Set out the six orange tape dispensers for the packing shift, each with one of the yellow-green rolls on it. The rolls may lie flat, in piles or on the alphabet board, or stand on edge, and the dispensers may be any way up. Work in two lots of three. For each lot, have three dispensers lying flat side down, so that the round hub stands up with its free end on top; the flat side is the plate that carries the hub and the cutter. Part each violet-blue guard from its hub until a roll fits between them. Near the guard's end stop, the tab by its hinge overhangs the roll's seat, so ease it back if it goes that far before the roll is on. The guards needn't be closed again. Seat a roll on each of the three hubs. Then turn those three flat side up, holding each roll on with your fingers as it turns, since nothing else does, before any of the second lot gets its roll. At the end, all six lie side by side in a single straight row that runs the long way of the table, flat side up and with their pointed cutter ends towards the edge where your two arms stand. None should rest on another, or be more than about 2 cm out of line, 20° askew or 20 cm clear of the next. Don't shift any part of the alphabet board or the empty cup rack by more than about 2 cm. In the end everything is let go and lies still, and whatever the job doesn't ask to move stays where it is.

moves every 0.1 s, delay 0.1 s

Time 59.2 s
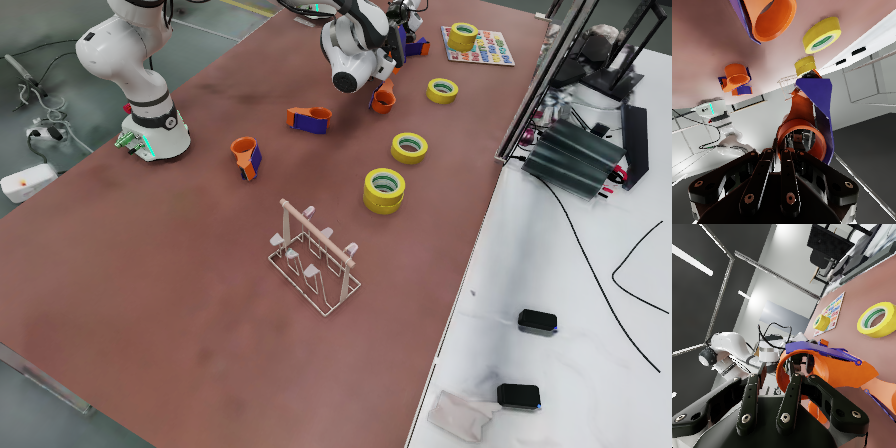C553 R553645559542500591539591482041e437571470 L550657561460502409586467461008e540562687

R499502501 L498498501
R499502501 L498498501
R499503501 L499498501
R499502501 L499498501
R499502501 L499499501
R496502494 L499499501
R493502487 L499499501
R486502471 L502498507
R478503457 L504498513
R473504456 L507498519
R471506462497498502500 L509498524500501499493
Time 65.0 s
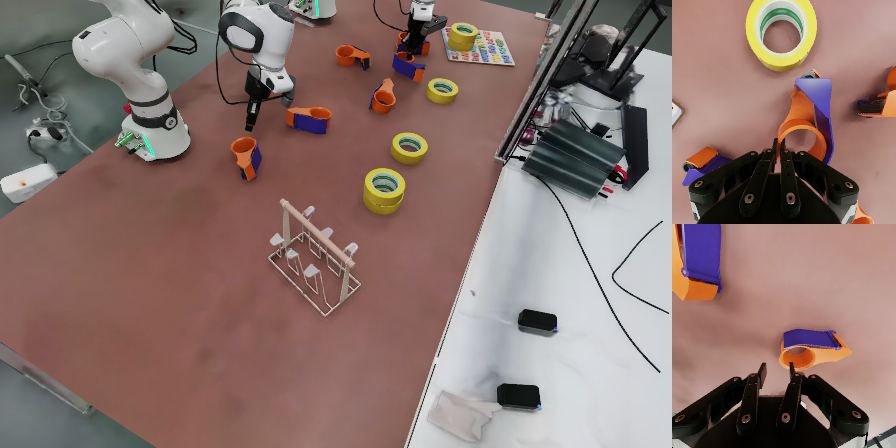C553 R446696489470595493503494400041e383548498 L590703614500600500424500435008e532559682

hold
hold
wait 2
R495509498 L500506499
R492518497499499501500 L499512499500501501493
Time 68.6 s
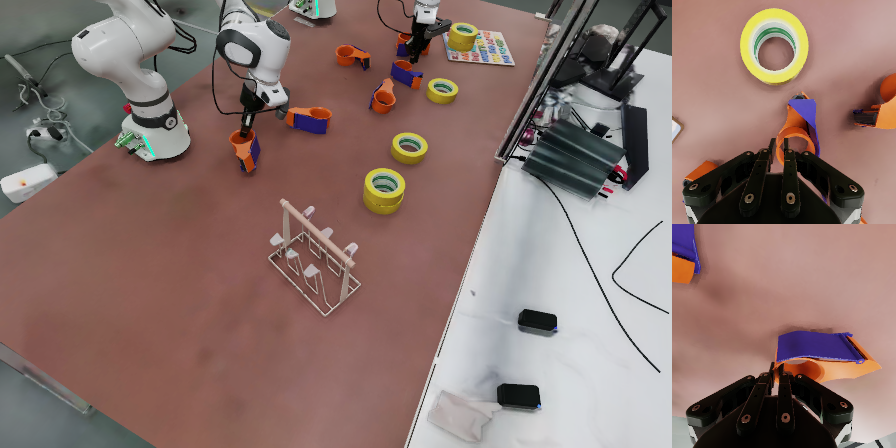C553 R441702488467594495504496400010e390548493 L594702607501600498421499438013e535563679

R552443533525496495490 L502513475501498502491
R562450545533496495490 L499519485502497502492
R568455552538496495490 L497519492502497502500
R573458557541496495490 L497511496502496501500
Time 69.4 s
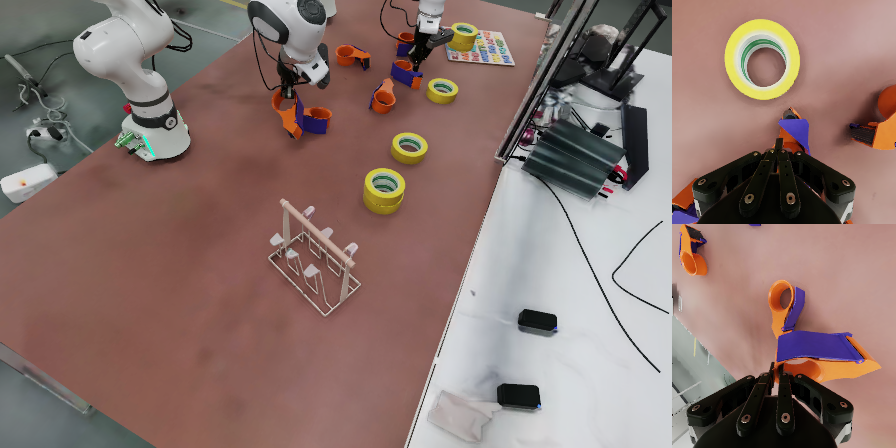C553 R475675508479587544512547413010e393548487 L594707599499600498421498439001e538568674

R580456559542497490490 L461497496501497500500
R580454557541498488490 L459495496501497499500
R581453556541499486490 L460493496501497499500
R581451555541500485490 L462491493501497499500
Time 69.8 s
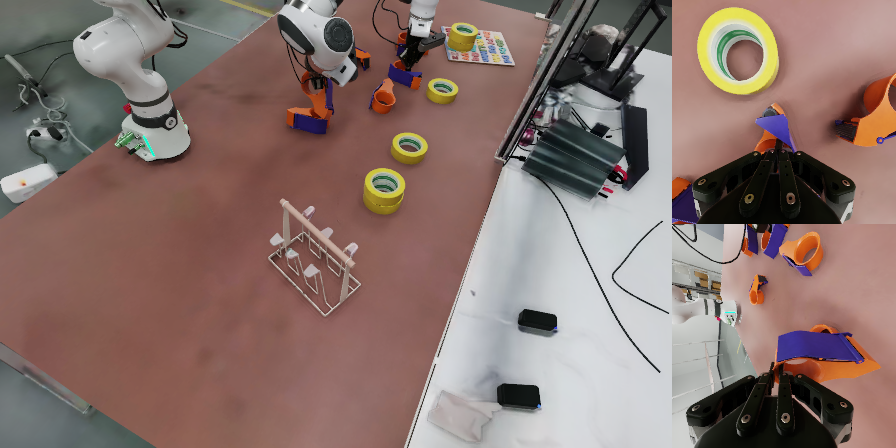C553 R496666523486567573519574436010e409553477 L585709596498600499421498439001e535568673

R581451555540501484490 L463491491501497499500
R576453551537501484490 L473491495500497498500
R570455548534502484490 L483492500500497498500
R555462538528501487490 L491493506501497498500
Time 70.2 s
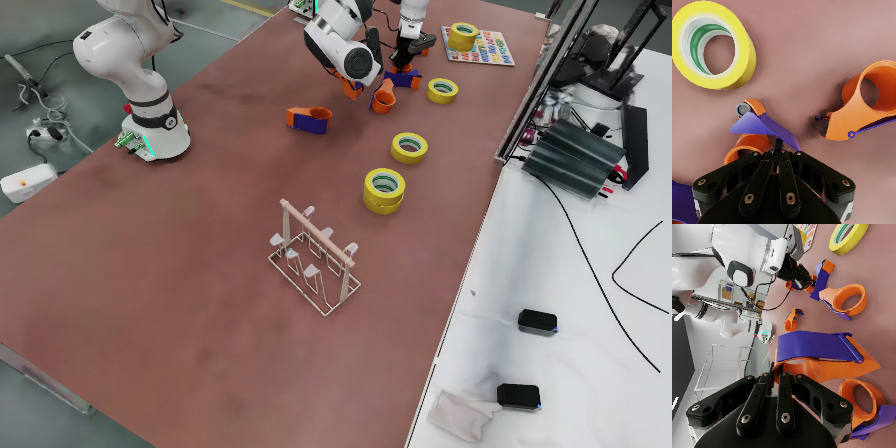C553 R517656536495540591529588463010e423560469 L577708591498600498420497439001e532567671

R543467529522501489490 L495493508501497499500
R528473520515501492490 L496487508501497499500
R519476514511500494490 L496482508501497499500
R512477511508500495490 L495468509501497499500
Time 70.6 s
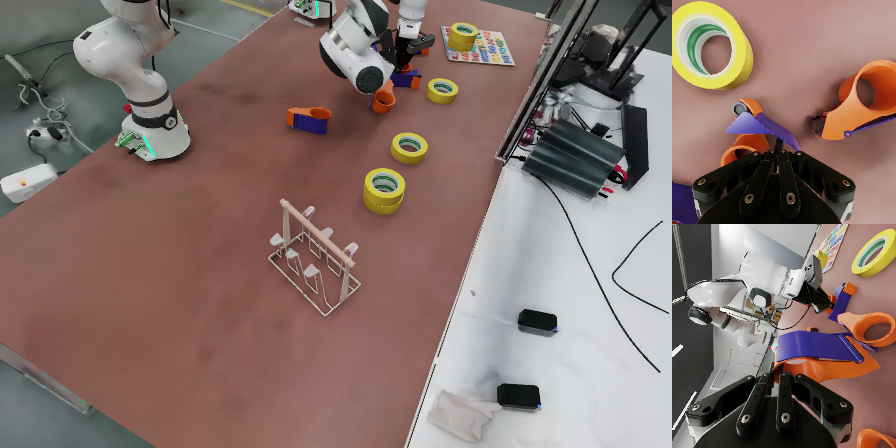C553 R527652542499525597534591476010e431567465 L576708591498600498420497439001e532566671

R509478510507500495490 L495457510502497499500
R508479510507500495490 L493456511502497500500
R508480510507500495490 L492460512502497500500
R508480510507500495490 L491473512502496500500
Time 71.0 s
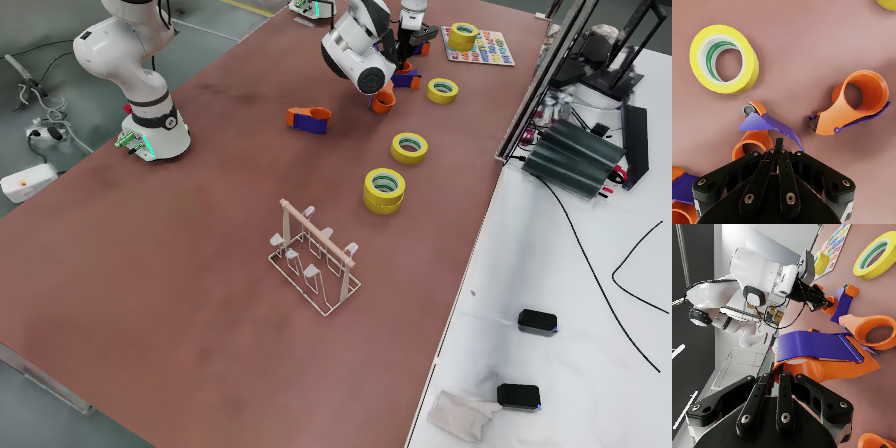C553 R528652543499525597534591477010e432568465 L577699590500600498420498440001e529563674

R508480509507500495490 L490486512502496501500
R508480509507500495490 L489494511502496501500
R508480509507500495490 L490497510502497501500
R508480509507500496490 L490496509502497501500
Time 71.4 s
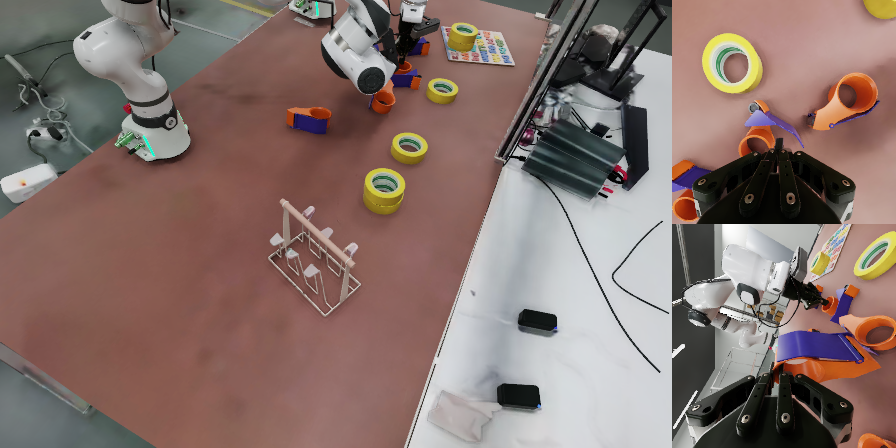C553 R528652543499525597535591477010e432568465 L577695591500600498420499440001e527561676

R508480509507500496490 L491495508501497501500
R507485508505500496490 L492495508501497501500
R506488507504500497490 L492495508501496501500
R505489507504500497490 L492495508501496501500
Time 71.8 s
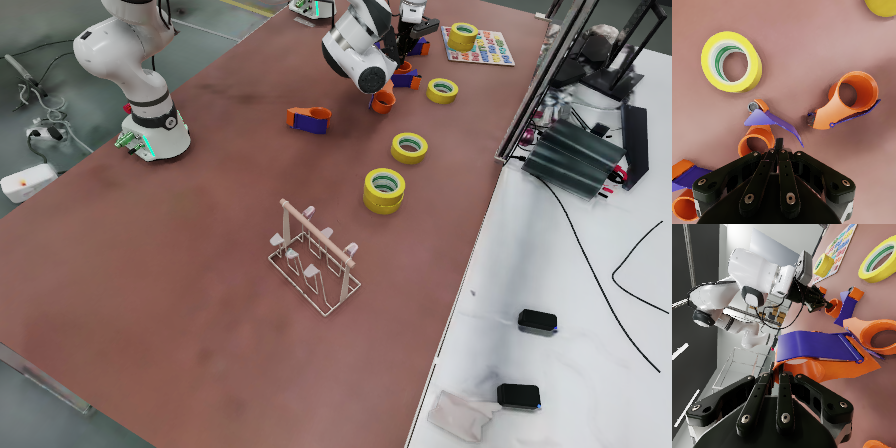C553 R528649543499522597536591479010e432568465 L577695591500600498420499440001e527561676

R505489506504500497490 L492495508501497501500
R505489506504501497490 L492495507501497501500
R505489506504501497490 L492495507501497501500
R505489506504501497490 L492495507501497501500
R505490506504500498490 L492495507501497501500
R505490506504500498490 L492495507501497501500
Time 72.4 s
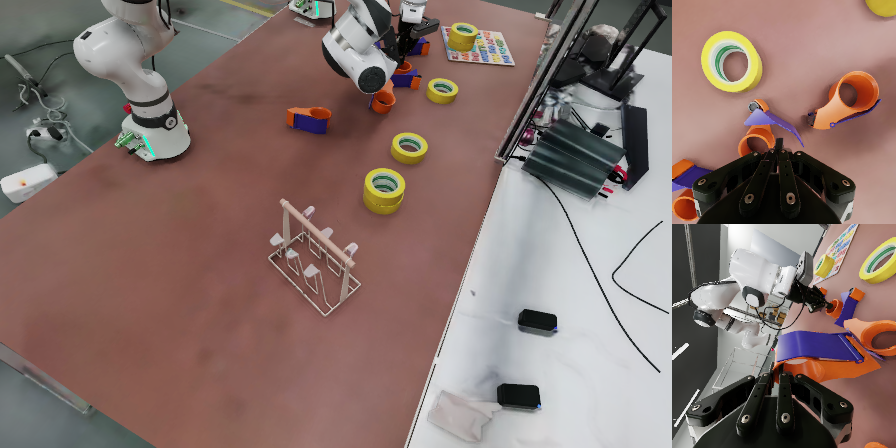C553 R529649544499522598536591480010e432568465 L577695591500600498420499439001e527561676

R504491505503500498490 L492494507501497501500
R504492504503500498490 L494494506
R503493503503500498490 L496495505
R503493503 L497497503
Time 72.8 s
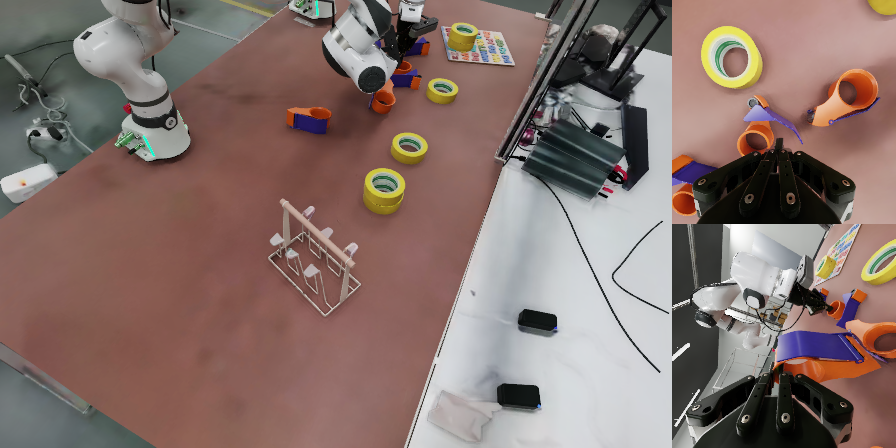C553 R529648544500521598537591481010e432568465 L575695592500600499421499438001e527560677

R503493503 L498498502
R503493503 L498499502
R503493503 L498499501
R503495502 L498499501
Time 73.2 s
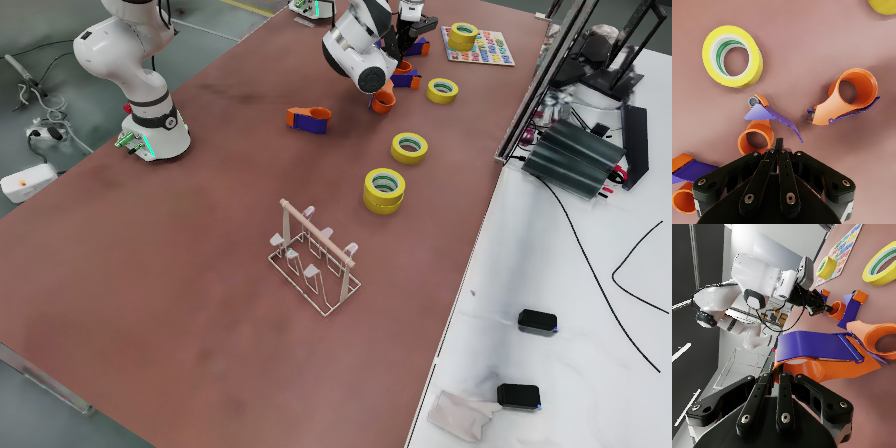C553 R529648545500520598537591481010e432568465 L575694593500600499422499438001e527560678

R502497502 L499498501
R502499501 L499498501
L499498501
L499498501
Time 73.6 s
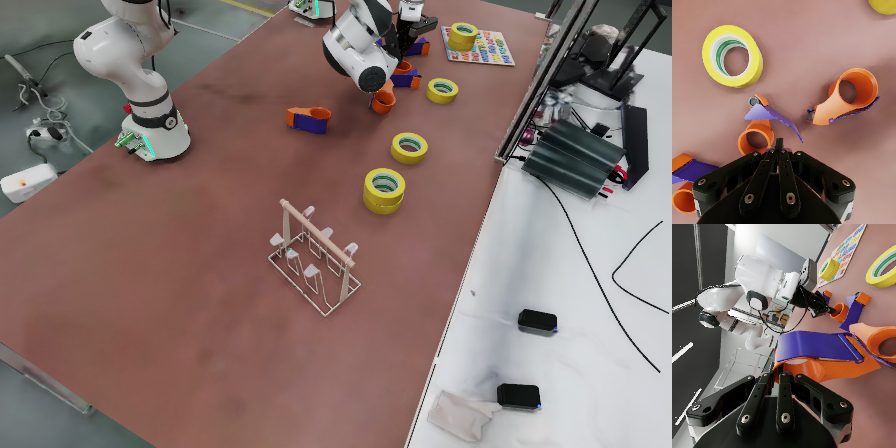C553 R529647545500519598538591483010e432568465 L575694593500600499422499438001e526559678

L498498501
L496496499498496502500
L494494497495492503500
L487488493488483508500
L482482490482475511500
L477476487477467516500
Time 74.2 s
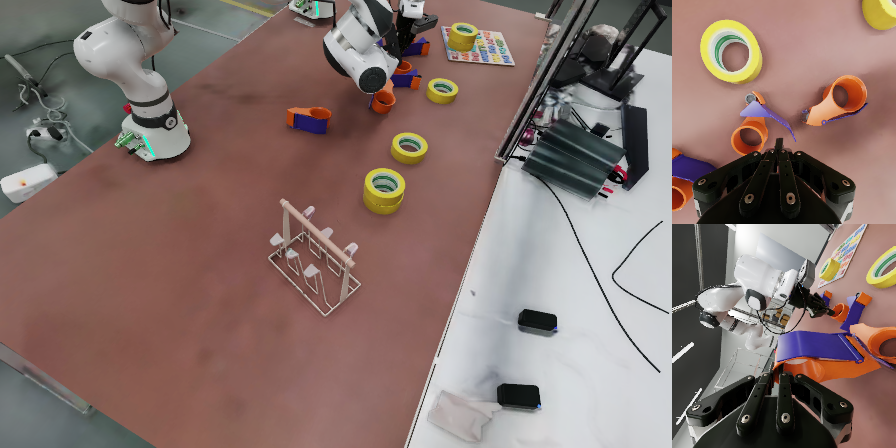C553 R530647545500518598538591483010e432568465 L572692591494599492430490430001e526558680

L474471487474462520500
L473469488474461525514
L474468489475461528505
L475468488477463532512
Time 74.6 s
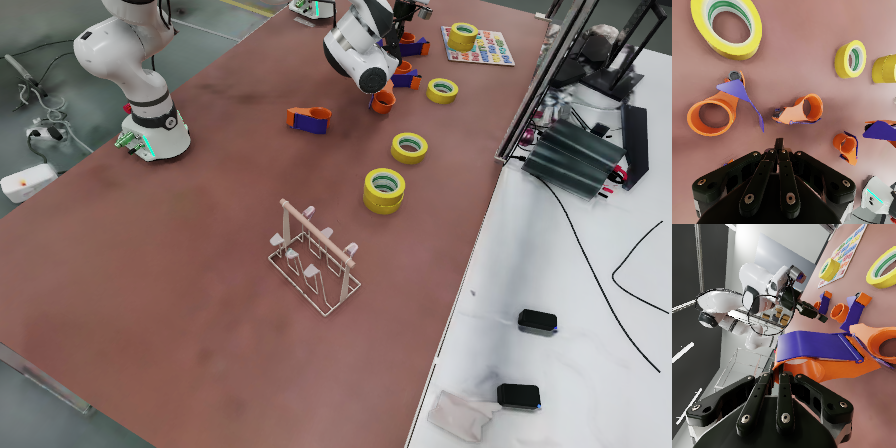C553 R530647545500518598538591483010e432568465 L563684585478590461470456415007e524554687

L476467486478464535500
L474467485480468540515
L475466484481471543508
L476466484482475545515
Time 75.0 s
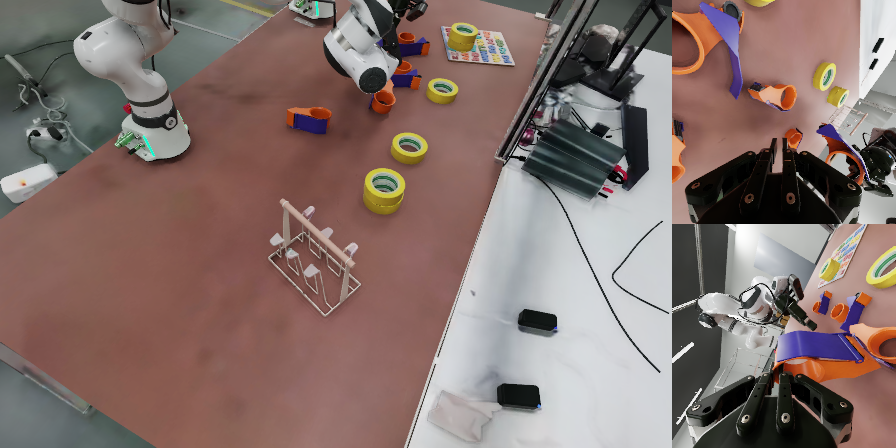C553 R530647545500518598538591483010e432568465 L553674580467566432525437427017e522551692

L477466484482478547508
L476467484484481550515
L476469483485484553508
L480476482488489548513
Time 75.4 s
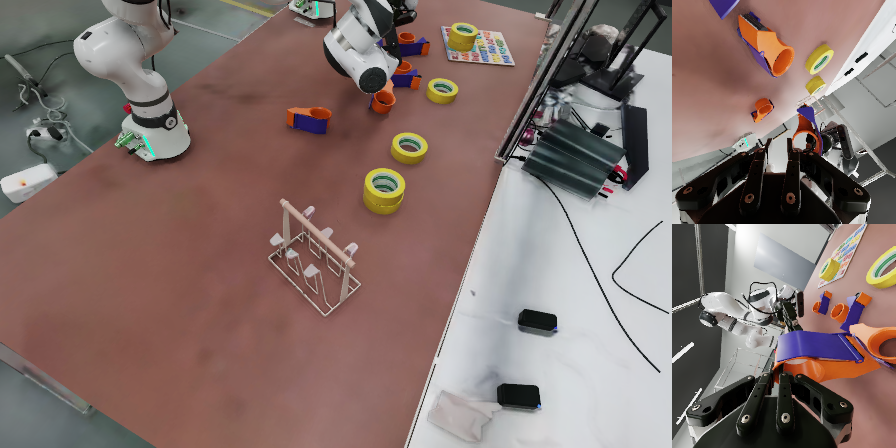C553 R530647545500518598538591483010e432568465 L543662575459531414569449448033e524551694

L483483481490493543507
L488491475493496531506
L490497468495497521500
L494501468498497512500
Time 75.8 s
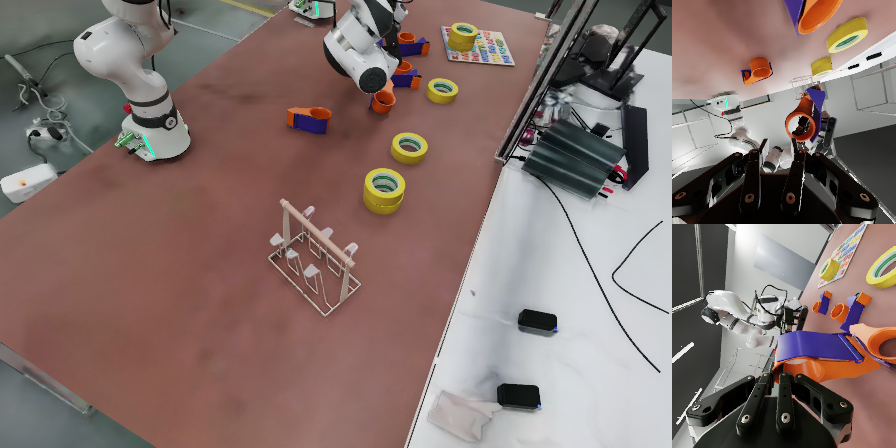C553 R530647545500518598538591483010e432568465 L535655571457505410587476457043e530554692

L497501469499498507500
L501503477500498504500
L504505484
L505507489502498501500
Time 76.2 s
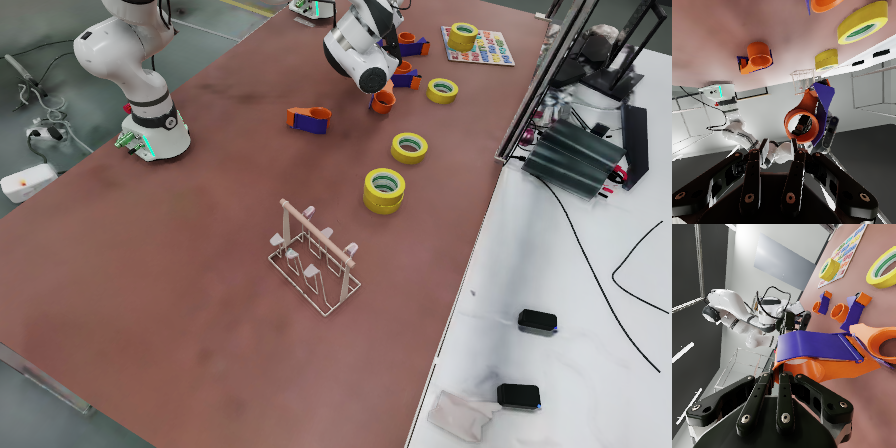C553 R530647545500518598538591483010e432568465 L532653565457499410589481458043e533557690

L506508491502498501500
L506508491502498501500
L506508491502498501500
L506508491502498501500
L505508491502498501500
L504508492
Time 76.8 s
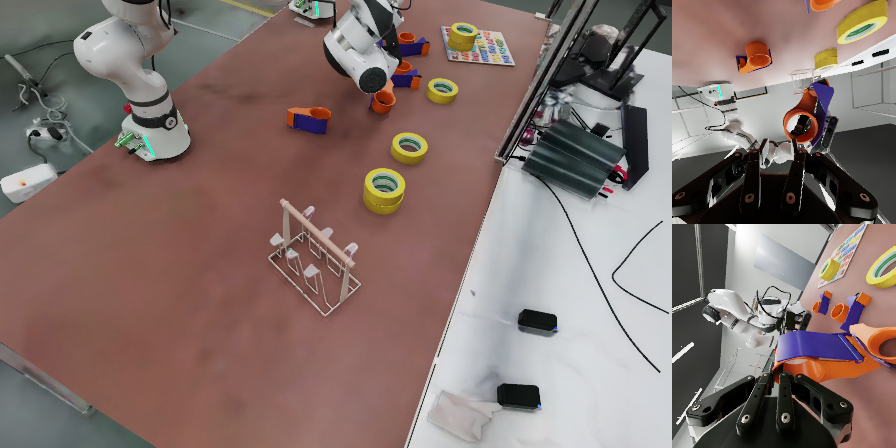C553 R530647545500518598538591483010e432568465 L533654564458499409589481458043e534557689

L503507494
L503506496
L503505496
L503504497
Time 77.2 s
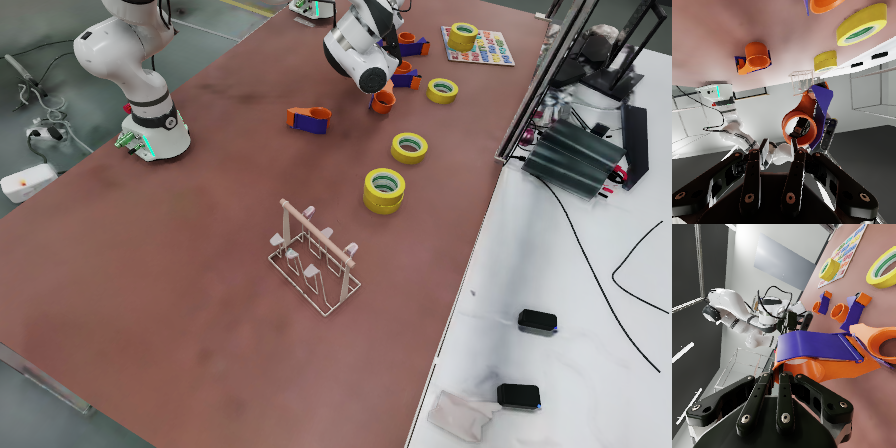C553 R530647545500518598538591483010e432568465 L533654563458499409589482459043e534558689

L502504497
L502504497
L502504497
L502504497
L502504498
L502503498
L502503499
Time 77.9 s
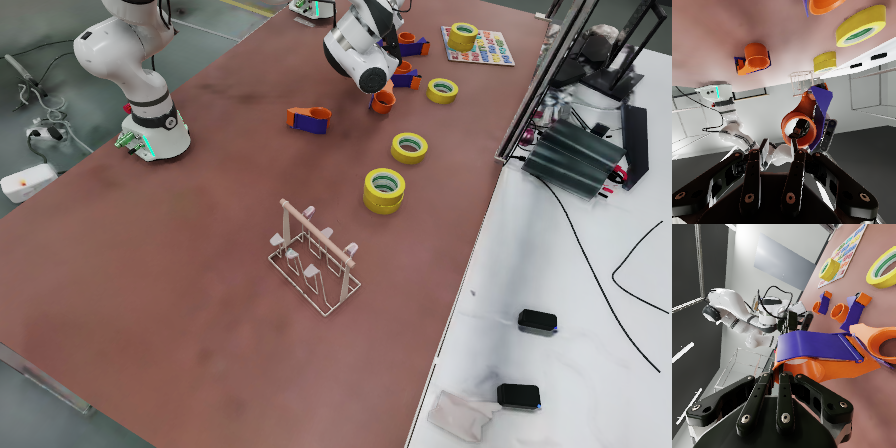C553 R530647545500518598538591483010e432568465 L533655562458500409589482459043e535558688

L502502499
L502502499
L498502490500500499500
L495502481500500498500
L492502473500501497500
L490501469500501496500
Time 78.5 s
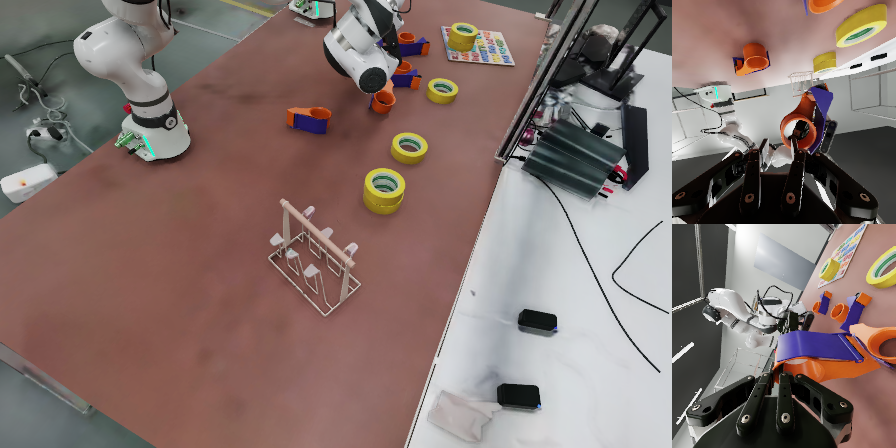C553 R530647545500518598538591483010e432568465 L533655560458501409589482459043e535559687

L491501473499501497500
L493502479
L495502485
L497503488
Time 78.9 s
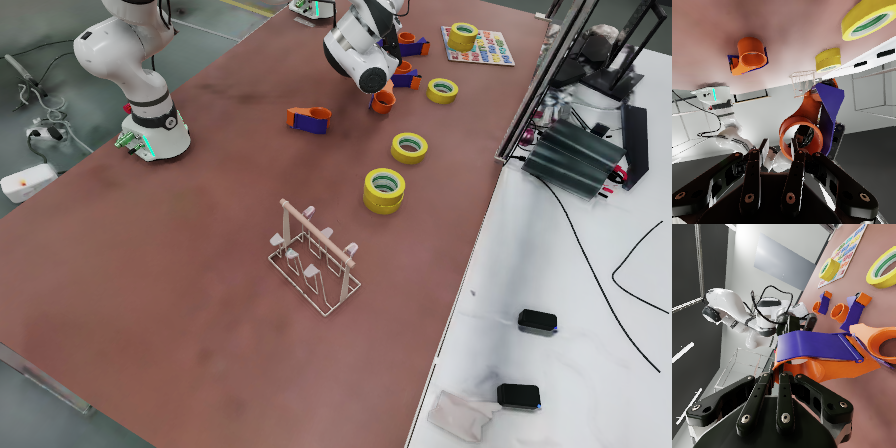C553 R530647545500518598538591483010e432568465 L529655552457502410588481458043e535561683

L497502488
L496501487
L497501490
L498500494
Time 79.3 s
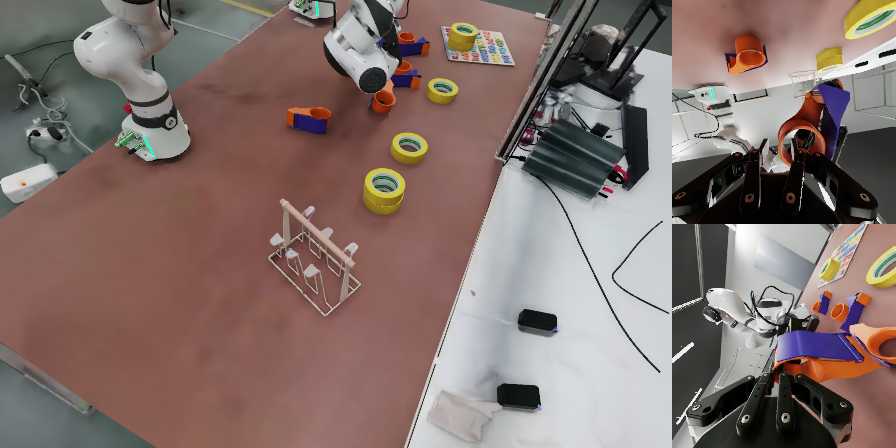C553 R530647545500518598538591483010e432568465 L528656549457501410589481458043e536562681

L500501497499499498460
L501501499499499498460
L500500500499499498460
L500500500499500498476
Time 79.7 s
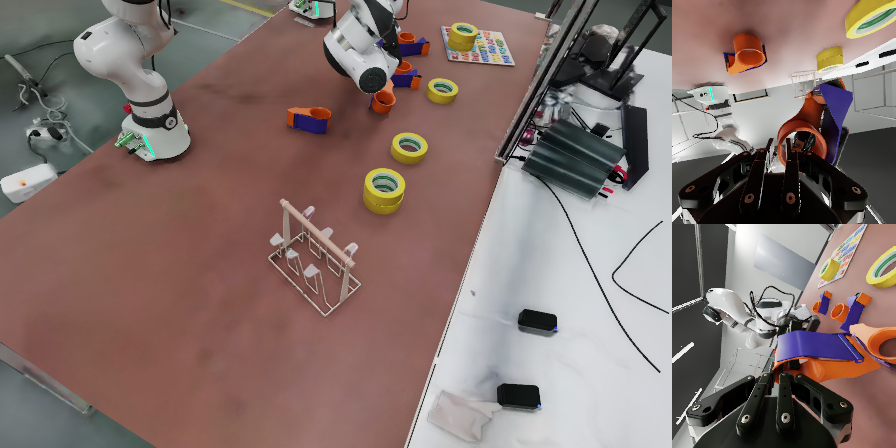C553 R530647545500518598538591483010e432568465 L528656547457501410589482458017e536562681

L500500500499500498492
L499500500499500498493
L500500500499500498493
hold
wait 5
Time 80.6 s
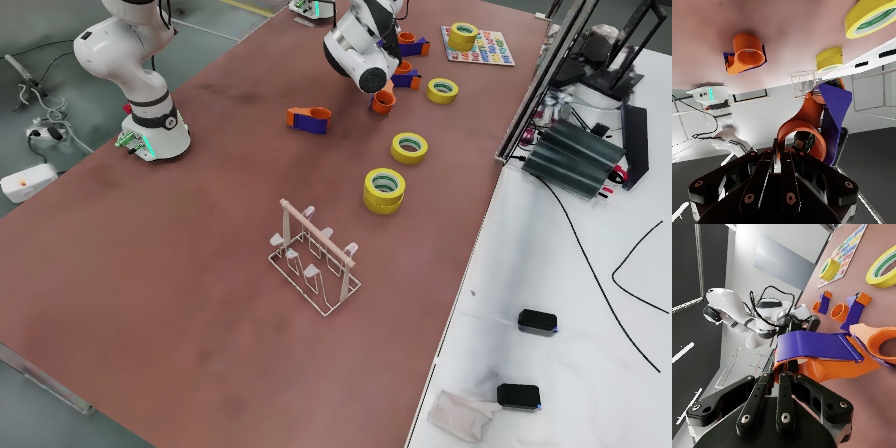C553 R530647545500518598538591483010e432568465 L528656547457502410589481458008e536562681

hold
hold
R499500500499500500532
R499500500499500500532
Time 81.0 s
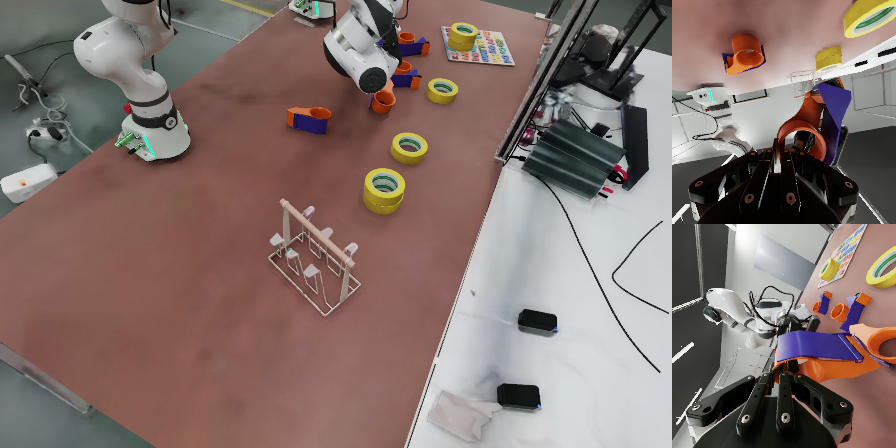C553 R530647545500518598538591483010e432568465 L528656547458502409589480458008e536563681

R499500501500500500532
R499501501500500500519
R499502500500500501505
R499502500 L501498500
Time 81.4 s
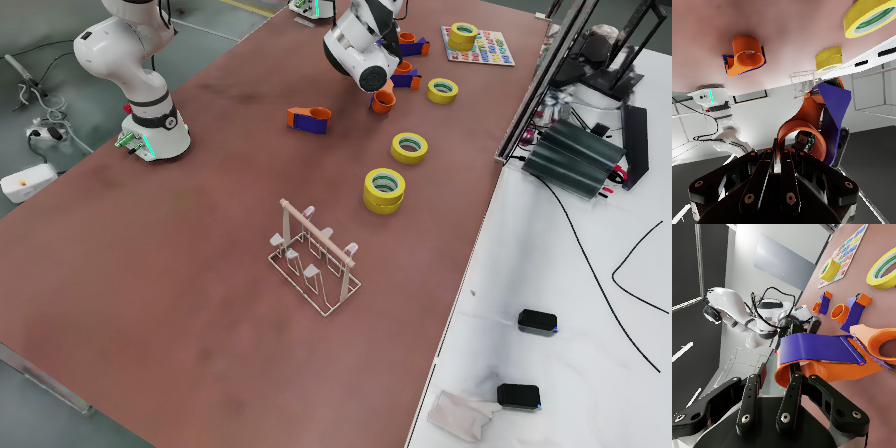C553 R530646545500519598539591483042e432568466 L528656547457502410588480458008e536563681

R499502500 L501497500
R499502500 L500498500
R499502500 L499498500
R499502500 L499498501
R499502500 L499498501
R499502500 L500498501
R500501493
R500499486
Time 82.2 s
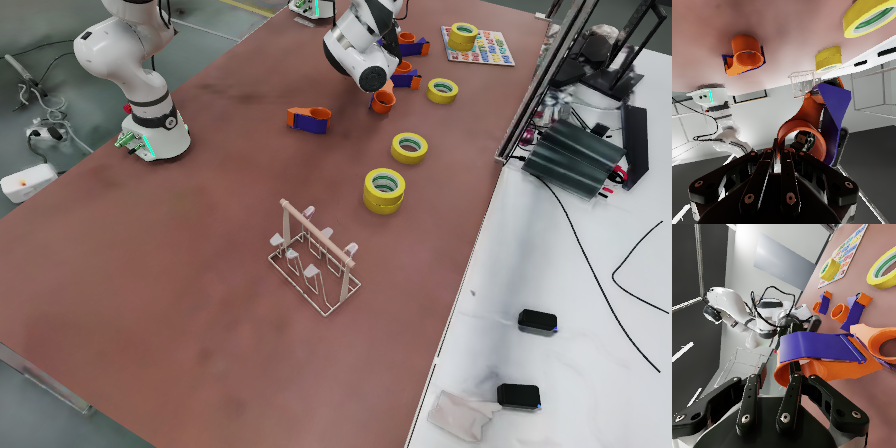C553 R530646545500519598539591483042e432568466 L528656547458502409589480458008e537563681

R500495470 L502498507
R501491456 L505498512
R501491455 L507498518
R500492460 L506498522500501499493
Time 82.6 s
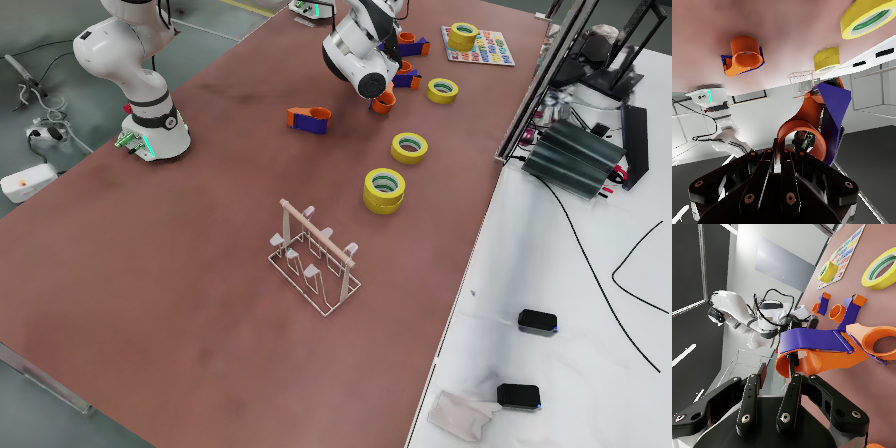C553 R530645538501517599537591484042e431568464 L530656548458502409589480459008e537563681

R499496476497498499500 L502502518502502492493
R498500489496497499500 L498505513504503485493
R498502497496496500500 L496511506508505472493
R497503499496496500500 L496517501512507462493
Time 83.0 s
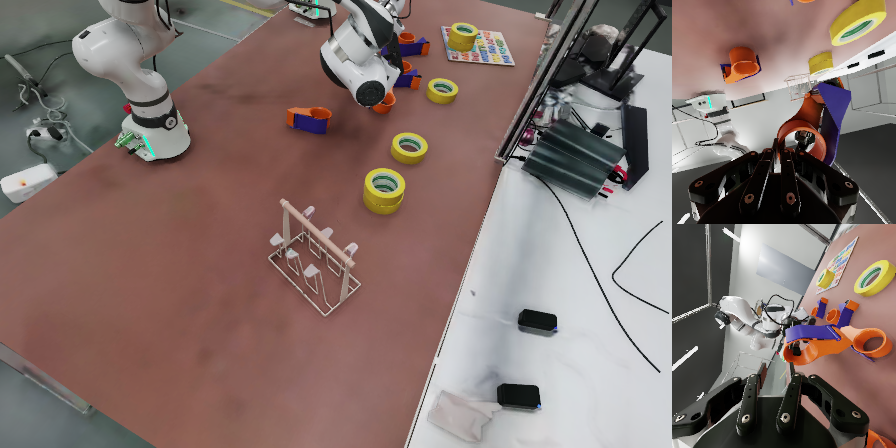C553 R530643530503516599537591484042e429567462 L533659550460506409588473460008e537562682

R498503499496496500500 L497519495515511454493
R498503498497497500500 L498519490516514450493
R499503498497497500500 L502520489517518449493
R499503498497497500500 L504522488517521449493
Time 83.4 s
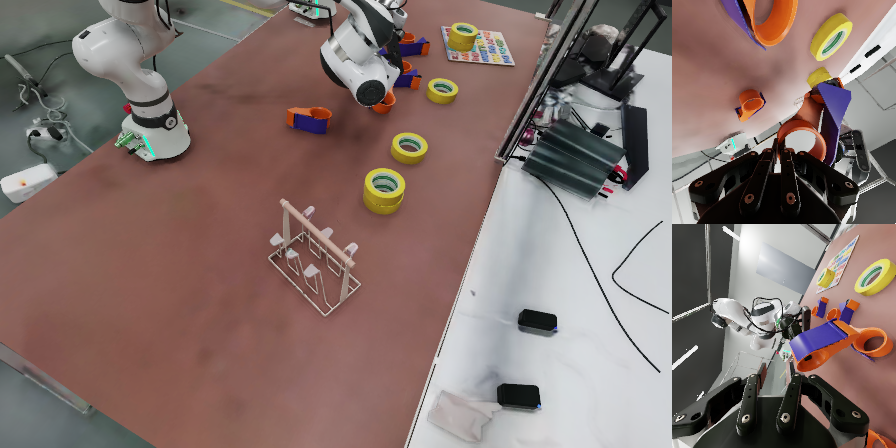C553 R530643530503516599538591484042e429567462 L532668549460538417564446445008e530560680

R499503498497497500500 L505524497517524452493
R499503498497497500500 L505526505518526456493
R499503498497497500500 L502528522519528459493
R500502498497497500500 L501529536521530461493
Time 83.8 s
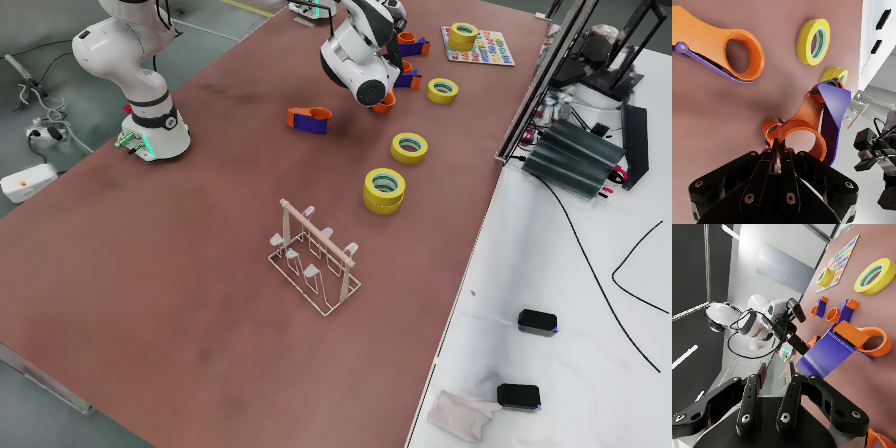C553 R530643530502517599538591484042e429567462 L531676548468571437512437423008e523559675

L498529550523532464493
L495526561524533466493
L493521568526535470493
L492517571527536473493
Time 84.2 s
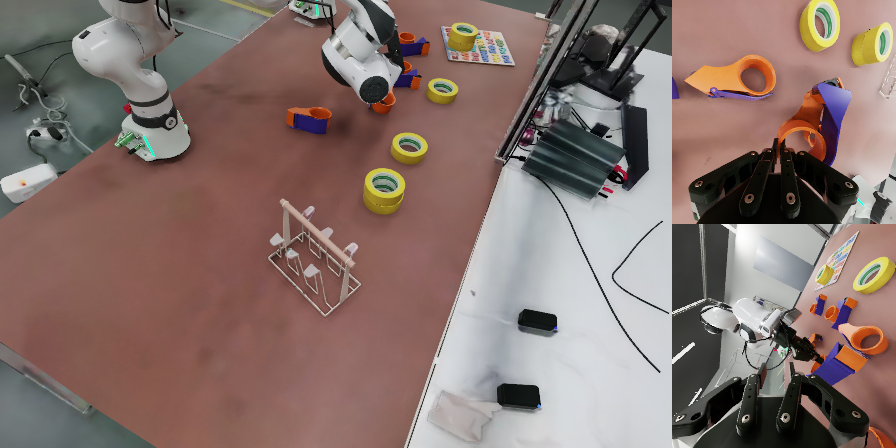C553 R530643530500519598538591482042e429567462 L530688559481592466461461417008e516559672

L495514563525531479493
L498512554522526483493
L501517539515516488493
L504523528510509492493
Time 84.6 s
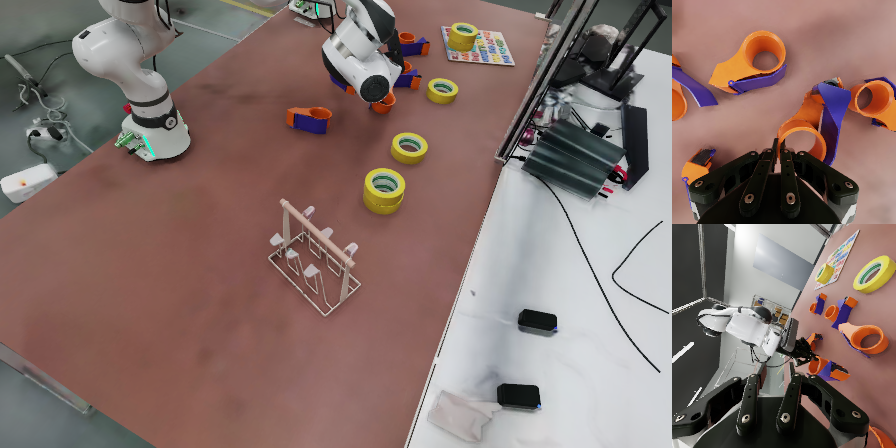C553 R529643530500520598538591482042e429567462 L527695575494600493428491431008e511558672

L506522518506503494493
L508521512504500496493
L508513506502499496493
L508505503501499496493
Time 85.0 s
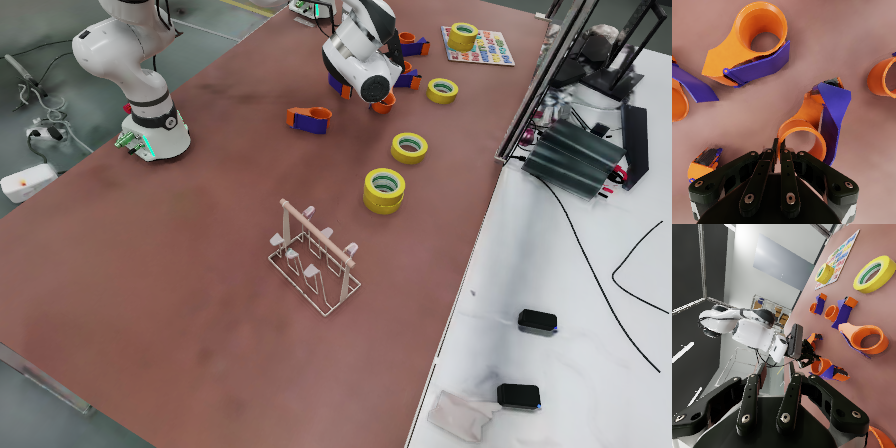C553 R530644530500519598538591482042e430567462 L526702580497600500423497436007e510560670

L508499502500499496493
L508496501500499496493
L508495501500499496493
L508496501500499496493
